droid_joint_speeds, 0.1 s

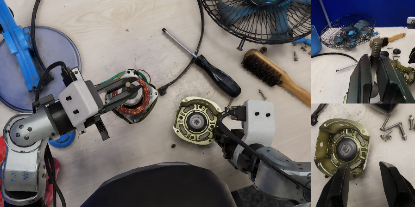R joints 17 -43 6 -56 99 31 -60, 151 -142 56, 52 12 -84, -30 -90 -32, 34. L joints -27 30 -2 -33 -21 40 -59, 250 6 185, 23 -96 -17, -97 -21 -12, 8. Camera 113 5 709, 19 -5 -98, -25 -97 0

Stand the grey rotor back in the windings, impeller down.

[0.00, 0.00, 0.00, 0.00, 0.00, 0.00, 0.00, 0.60, 0.05, -0.03, -0.06, 0.10, 0.07, -0.17, -0.02, 1.00]
